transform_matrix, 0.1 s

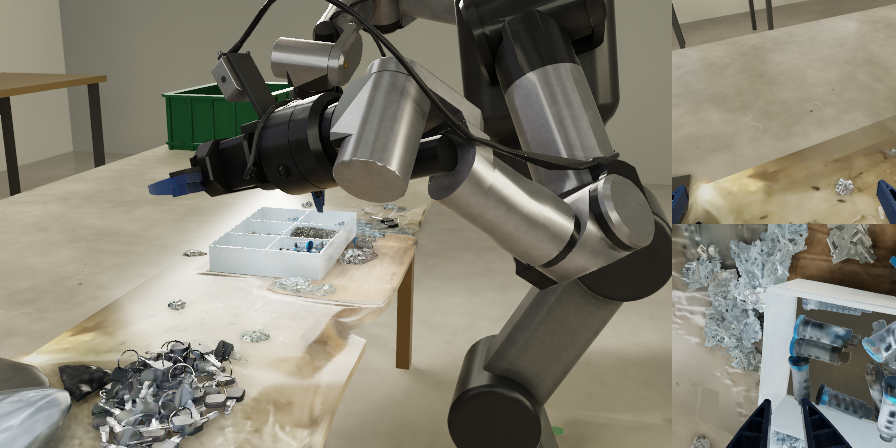R 351 -100 64, 7 -38 -92, -17 91 -39, 16. L 333 417 215, 89 -36 -29, -38 -92 -2, 101. Camera -56 1169 401, 27 -92 -27, -96 -28 0
right matrix: -0.983 -0.169 0.069 0.351 -0.182 0.907 -0.379 -0.100 0.001 -0.385 -0.923 0.064; gripper: 0.016
left matrix: 0.257 -0.382 0.888 0.333 -0.131 -0.924 -0.360 0.417 0.957 -0.024 -0.288 0.215; gripper: 0.101

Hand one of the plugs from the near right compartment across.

right matrix: -0.977 -0.198 0.081 0.352 -0.214 0.906 -0.366 -0.103 0.000 -0.375 -0.927 0.039
left matrix: 0.201 -0.452 0.869 0.337 -0.199 -0.887 -0.416 0.398 0.959 -0.090 -0.268 0.210; gripper: 0.060
